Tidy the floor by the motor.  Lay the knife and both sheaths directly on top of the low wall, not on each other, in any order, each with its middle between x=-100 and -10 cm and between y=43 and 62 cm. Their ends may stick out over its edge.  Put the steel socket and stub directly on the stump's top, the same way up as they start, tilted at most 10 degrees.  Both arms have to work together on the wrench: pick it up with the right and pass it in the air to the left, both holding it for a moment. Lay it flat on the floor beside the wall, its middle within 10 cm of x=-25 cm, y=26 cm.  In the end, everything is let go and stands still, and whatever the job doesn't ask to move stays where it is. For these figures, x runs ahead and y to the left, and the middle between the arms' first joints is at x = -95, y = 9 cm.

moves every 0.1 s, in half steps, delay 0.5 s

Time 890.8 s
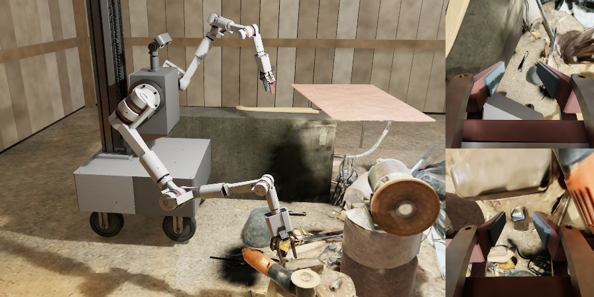C520 R561726563528595488405525481047e459676594 L559607743529595510534500406054e487522807

R518510623
R521520623
R525526622
R524526600492478493500
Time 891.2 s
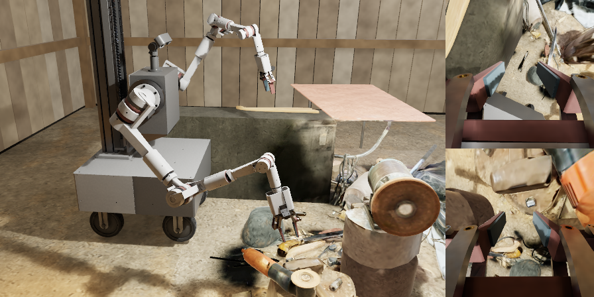C520 R563711577528595488405526482047e464674598 L559607743529595510534500406054e487522807

R526524580484458488500
R521530568481452486500
R522530564481448486500
R522538564481448486500
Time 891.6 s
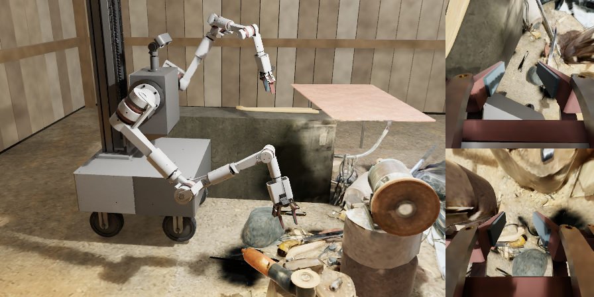C520 R568715603528595487405526482047e465677610 L559607743529595510534500406054e487522807

R528540566479446485500
R528542566479446485500
R529540564479448485500
R526542565479448485500
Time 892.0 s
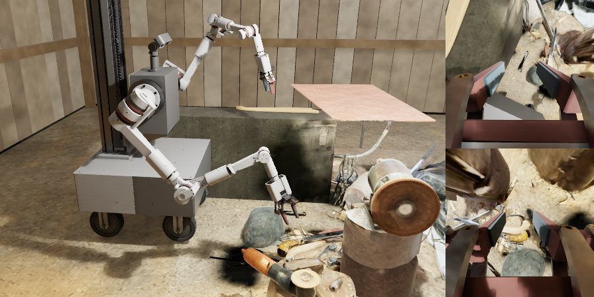C520 R574720619543589488422531446047e460682615 L559607743529595510534500406054e487522807

R528542566479448485500
R529544564479448485500
R532540564479448485500
R527540558479448485500
